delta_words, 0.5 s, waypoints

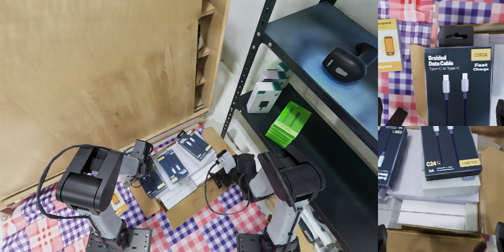R 145 891 298, -48 68 55, 74 -2 67, 97. L -199 905 276, -16 96 22, 84 1 55, 98. Camera 1226, 2 87 49, 100 -2 0

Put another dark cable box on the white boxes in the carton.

R left 2 up 2 near 10 tipnear 1 ccw 1 tipleft 1 open 1 L right 60 up 20 away 40 tipaway 2 ccw 4 tipleft 1 open 1
